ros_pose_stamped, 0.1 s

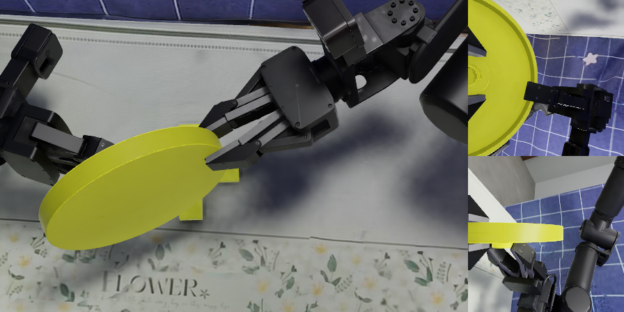R 326 44 225, -46 86 -21, 89 44 -14, 21. L 304 135 204, -31 -95 6, 14 1 99, 40. Camera 155 26 840, 25 0 -97, -1 -100 0
right_pose: {position: {x: 0.3259, y: 0.0438, z: 0.2251}, orientation: {x: -0.444, y: -0.637, z: -0.285, w: 0.562}}
right_gripper: {position: 0.0211}
left_pose: {position: {x: 0.3045, y: 0.1348, z: 0.2041}, orientation: {x: 0.684, y: -0.064, z: -0.160, w: 0.709}}
left_gripper: {position: 0.0404}

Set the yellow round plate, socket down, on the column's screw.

right_pose: {position: {x: 0.3249, y: 0.0450, z: 0.2250}, orientation: {x: -0.443, y: -0.636, z: -0.287, w: 0.563}}
right_gripper: {position: 0.0000}
left_pose: {position: {x: 0.3042, y: 0.1339, z: 0.2046}, orientation: {x: 0.684, y: -0.065, z: -0.160, w: 0.709}}
left_gripper: {position: 0.0000}
